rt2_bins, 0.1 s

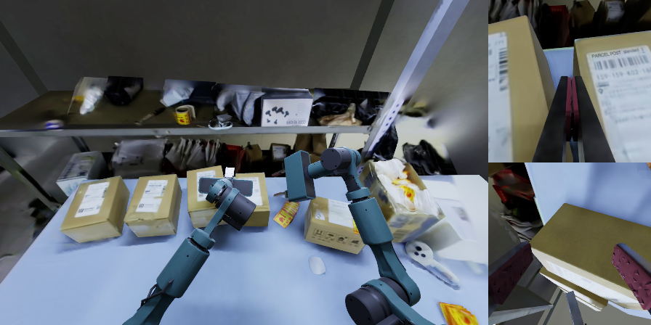R 689 -114 111, 34 55 -76, -90 -3 -43, 67. L 676 49 128, 70 -6 -71, -8 -100 0, 0. Base. Camera 206 3 665, 73 0 -68, 1 -100 0

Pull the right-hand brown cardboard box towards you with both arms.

0 128 130 124 128 128 128 61 130 129 124 128 128 128 255 128 128 128
